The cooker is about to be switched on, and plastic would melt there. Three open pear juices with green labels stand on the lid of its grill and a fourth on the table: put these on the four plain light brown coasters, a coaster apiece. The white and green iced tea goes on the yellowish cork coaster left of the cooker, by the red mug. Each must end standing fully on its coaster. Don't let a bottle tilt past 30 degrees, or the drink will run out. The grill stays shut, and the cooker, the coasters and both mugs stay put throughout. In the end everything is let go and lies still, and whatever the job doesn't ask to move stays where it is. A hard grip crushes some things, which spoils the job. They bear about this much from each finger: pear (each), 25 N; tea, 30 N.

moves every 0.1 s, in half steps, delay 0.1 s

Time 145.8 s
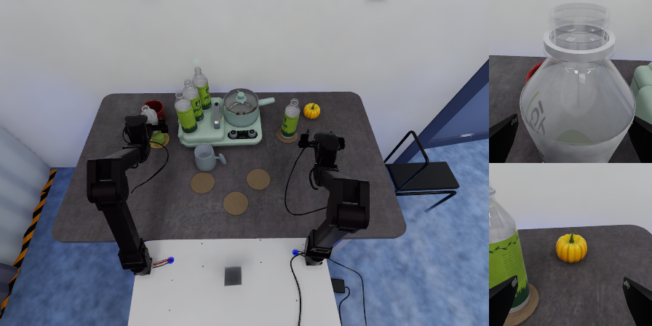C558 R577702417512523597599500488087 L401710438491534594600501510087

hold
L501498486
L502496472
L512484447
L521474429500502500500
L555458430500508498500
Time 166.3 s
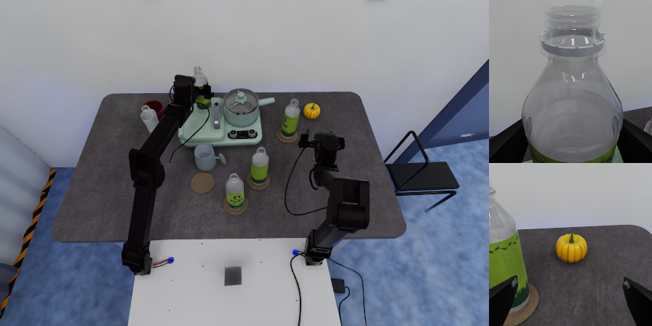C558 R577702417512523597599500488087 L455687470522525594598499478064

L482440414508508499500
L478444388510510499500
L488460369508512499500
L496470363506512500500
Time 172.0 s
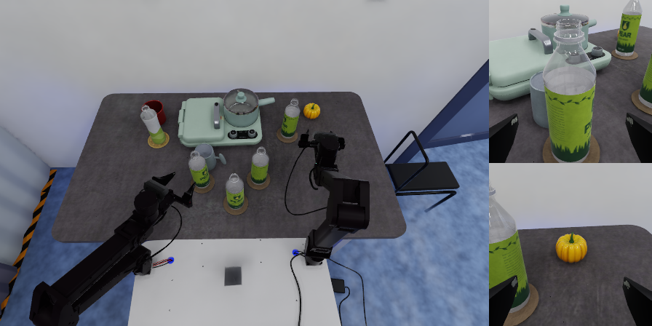C558 R577702417512523597599500488087 L449703362545523586588500453087

hold
hold
hold
hold
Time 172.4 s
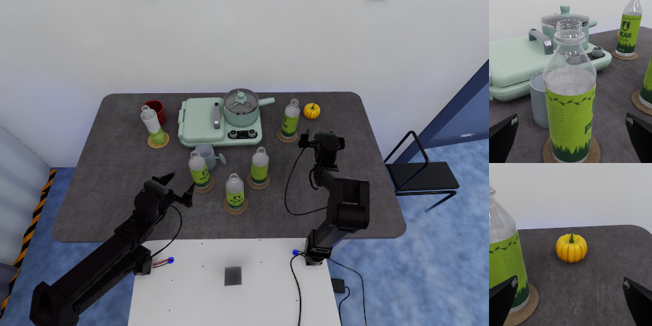C558 R577702417512523597599500488087 L449703362545523586589500454087

done
